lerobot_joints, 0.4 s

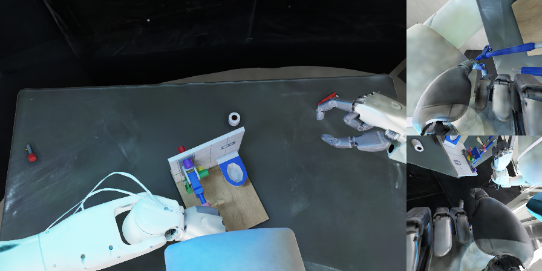R joints 93 -86 -3 107 -69 6 22, 424 -214 340, 3 78 -63, -97 -14 -21, 31, tips -43 -76 199, -39 -113 197, -20 -77 98, -1 -80 91, 17 -86 81. L joints 82 -57 -13 126 -110 14 20, 181 8 164, -45 -23 -86, 41 -91 3, 13, tips -41 87 192, -42 108 192, -20 75 101, 1 78 94, 18 84 83. Camera 176 51 1037, 33 -2 -94, -6 -100 0
{"right_j1.pos": 93.5, "right_j2.pos": -85.7, "right_j3.pos": -3.3, "right_j4.pos": 107.3, "right_j5.pos": -68.7, "right_j6.pos": 6.4, "right_j7.pos": 22.5, "right_grip.pos": 33, "right_thumb_x.pos": -43.0, "right_thumb_y.pos": -75.6, "right_thumb_z.pos": 198.8, "right_index_x.pos": -39.0, "right_index_y.pos": -112.5, "right_index_z.pos": 197.4, "right_middle_x.pos": -20.3, "right_middle_y.pos": -77.1, "right_middle_z.pos": 98.0, "right_ring_x.pos": -0.7, "right_ring_y.pos": -80.1, "right_ring_z.pos": 91.2, "right_little_x.pos": 16.9, "right_little_y.pos": -86.3, "right_little_z.pos": 80.9, "left_j1.pos": 81.7, "left_j2.pos": -57.4, "left_j3.pos": -13.4, "left_j4.pos": 125.9, "left_j5.pos": -110.1, "left_j6.pos": 14.2, "left_j7.pos": 20.4, "left_grip.pos": 13, "left_thumb_x.pos": -41.4, "left_thumb_y.pos": 87.4, "left_thumb_z.pos": 191.7, "left_index_x.pos": -41.6, "left_index_y.pos": 108.0, "left_index_z.pos": 192.4, "left_middle_x.pos": -20.3, "left_middle_y.pos": 75.3, "left_middle_z.pos": 100.7, "left_ring_x.pos": 0.6, "left_ring_y.pos": 77.6, "left_ring_z.pos": 94.5, "left_little_x.pos": 18.3, "left_little_y.pos": 83.7, "left_little_z.pos": 82.6}

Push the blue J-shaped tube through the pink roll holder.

{"right_j1.pos": 93.5, "right_j2.pos": -85.7, "right_j3.pos": -3.3, "right_j4.pos": 107.3, "right_j5.pos": -68.7, "right_j6.pos": 6.4, "right_j7.pos": 22.5, "right_grip.pos": 35, "right_thumb_x.pos": -42.8, "right_thumb_y.pos": -75.9, "right_thumb_z.pos": 198.7, "right_index_x.pos": -38.8, "right_index_y.pos": -112.0, "right_index_z.pos": 197.2, "right_middle_x.pos": -20.3, "right_middle_y.pos": -76.9, "right_middle_z.pos": 98.2, "right_ring_x.pos": -0.6, "right_ring_y.pos": -80.0, "right_ring_z.pos": 91.3, "right_little_x.pos": 16.9, "right_little_y.pos": -86.3, "right_little_z.pos": 80.9, "left_j1.pos": 81.9, "left_j2.pos": -56.9, "left_j3.pos": -13.4, "left_j4.pos": 124.9, "left_j5.pos": -110.3, "left_j6.pos": 14.0, "left_j7.pos": 21.3, "left_grip.pos": 0, "left_thumb_x.pos": -41.4, "left_thumb_y.pos": 87.3, "left_thumb_z.pos": 191.8, "left_index_x.pos": -41.6, "left_index_y.pos": 108.0, "left_index_z.pos": 192.4, "left_middle_x.pos": -20.3, "left_middle_y.pos": 75.4, "left_middle_z.pos": 100.7, "left_ring_x.pos": 0.5, "left_ring_y.pos": 77.7, "left_ring_z.pos": 94.3, "left_little_x.pos": 18.3, "left_little_y.pos": 83.7, "left_little_z.pos": 82.6}
